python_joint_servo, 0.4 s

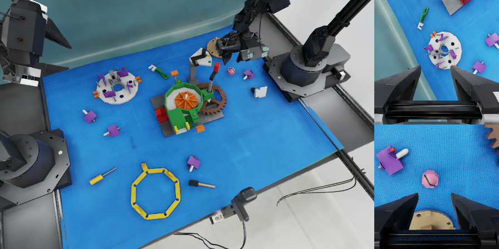R joints -30 -9 49 0 46 -114, 125 -251 65, 2 2 -100, 10 99 3, 46. L joints 21 -46 36 0 63 60, 88 243 298, 22 -54 -81, -72 47 -51, 40. Camera -331 135 646, 42 -20 -89, -39 -92 2
right.servo_j([-0.519, -0.159, 0.863, 0.007, 0.796, -1.988])
right.gripper.move(0.046)
left.servo_j([0.365, -0.796, 0.627, 0.003, 1.106, 1.042])
left.gripper.move(0.040)

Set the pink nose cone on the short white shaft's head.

right.servo_j([-0.515, -0.147, 0.880, 0.002, 0.794, -1.981])
right.gripper.move(0.047)
